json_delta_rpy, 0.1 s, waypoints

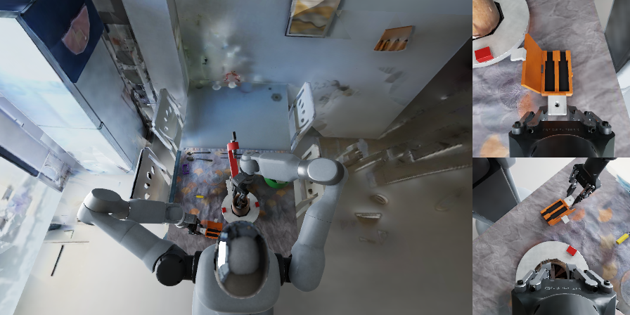R 362 13 202, -24 21 -95, 67 74 -1, 26. L 235 195 18, -5 -40 -91, -99 13 -1, 30. Camera -87 26 1425, 50 -1 -87, 3 -100 2

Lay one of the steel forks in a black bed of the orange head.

{"right": {"position": {"x": 28.7, "y": -33.2, "z": -16.3}, "rotation": {"roll": -6.1, "pitch": 1.0, "yaw": 12.4}, "grip": 0.24}, "left": {"position": {"x": -0.7, "y": 0.1, "z": 0.8}, "grip": 0.00}}
